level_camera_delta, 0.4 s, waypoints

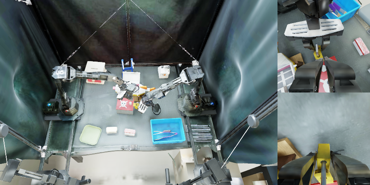R 27 1286 665, -24 96 10, -39 0 -92, 22. L -34 1176 675, 54 78 -30, -48 0 -87, 0. Camera 1340, 1 85 53, 100 -1 0

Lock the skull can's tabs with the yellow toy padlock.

R500504500500500501489 L526515501495500491500
